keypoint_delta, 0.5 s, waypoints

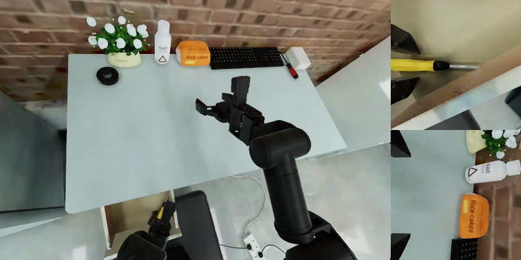R 177 526 365, -32 59 74, 92 2 39, 108. L 38 915 -82, 4 96 28, 95 5 -31, 38. Camera 622, 21 90 38, 97 -23 0

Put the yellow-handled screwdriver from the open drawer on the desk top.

L501500500463498511536502488
